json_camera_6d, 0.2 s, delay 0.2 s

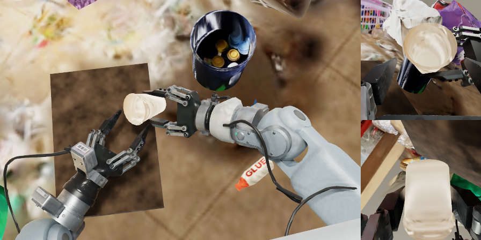R -70 -31 1006, -88 -19 44, -4 95 32, 54. L -96 0 982, 55 -80 23, 76 37 -54, 80. Camera 1175, 0 -29 -96
{"right": {"position": [-0.070, -0.031, 1.006], "rotation": [0.473, -0.261, 0.841, -0.042, 0.947, 0.318], "gripper": 0.054}, "left": {"position": [-0.096, 0.000, 0.982], "rotation": [-0.348, -0.470, -0.811, 0.756, 0.371, -0.539], "gripper": 0.080}}

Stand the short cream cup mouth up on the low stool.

{"right": {"position": [-0.070, -0.031, 1.006], "rotation": [0.474, -0.261, 0.841, -0.041, 0.947, 0.317], "gripper": 0.051}, "left": {"position": [-0.086, -0.016, 0.984], "rotation": [-0.347, -0.471, -0.811, 0.757, 0.371, -0.539], "gripper": 0.079}}
